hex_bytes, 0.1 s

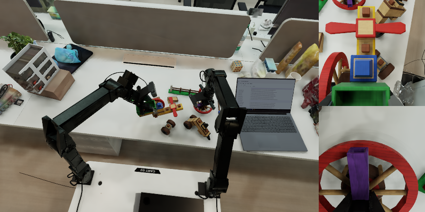R 282 828 528, 0 100 1, -31 -1 95, 20. L -18 692 427, 72 69 4, 17 -11 -98, 52. Camera 888, 2 85 52, 100 -2 0

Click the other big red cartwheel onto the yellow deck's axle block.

8667D475277B7F48B4FFF83D74780C8EE835729E2A
